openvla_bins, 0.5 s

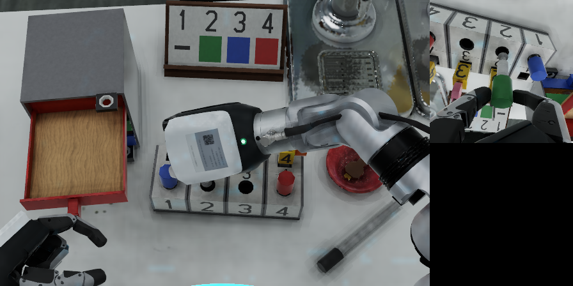R -12 25 787, -4 8 100, -98 17 -5, 24, tips 11 112 168, 7 158 176, -1 112 105, -22 117 102, -41 128 102. L -146 142 698, 97 10 23, -10 -68 72, 41, tips 13 105 164, 20 169 177, 17 111 102, 38 117 97, 57 126 94. Camera 843, -3 -48 -88

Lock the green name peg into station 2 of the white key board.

127 130 130 129 129 127 18 128 128 128 128 128 128 128 128 128 128 128 128 128 128 128 128 128 128 128 128 128 125 128 128 128 128 128 128 128 128 128 128 128 128 128 128 128
